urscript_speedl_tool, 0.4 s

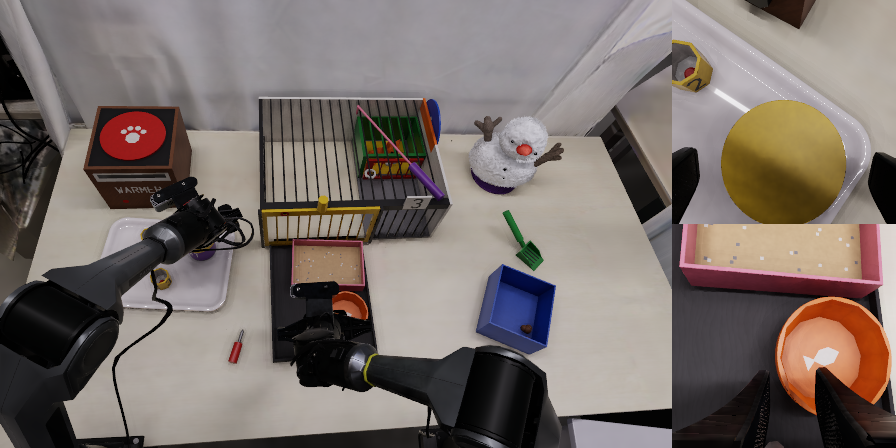R 69 797 236, 15 86 49, 98 -20 6, 26. L -195 783 397, -24 91 35, 84 1 54, 96. Camera 867, 9 87 48, 99 -10 0

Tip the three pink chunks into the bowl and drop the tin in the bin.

speedl(in_tool([0.001, -0.001, 0.001, 0.00, 0.00, 0.00]), a=5) # right
rq_move(188) # right
speedl(in_tool([-0.001, -0.001, 0.016, 0.00, 0.00, 0.00]), a=5) # left
rq_move(12) # left
